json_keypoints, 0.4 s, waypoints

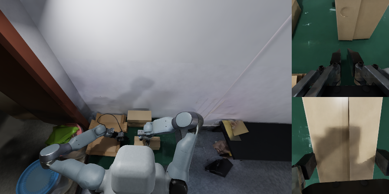R 329 -62 89, -1 2 -100, 100 2 -1, 88. L 358 124 63, 0 -76 -65, -100 0 0, 13. Camera -42 -33 1224, 63 0 -77, 3 -100 2
{"right": {"points": [330.1, -65.1, 209.2, 274.6, -63.4, 89.8, 383.1, -61.0, 88.7]}, "left": {"points": [357.6, 215.4, 140.1, 341.2, 123.8, 62.5, 374.5, 123.8, 62.6]}}

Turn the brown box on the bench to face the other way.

{"right": {"points": [334.5, -66.0, 202.9, 286.2, -64.4, 82.8, 383.0, -62.4, 82.9]}, "left": {"points": [356.8, 215.9, 139.9, 341.5, 124.0, 62.4, 375.3, 124.2, 62.9]}}
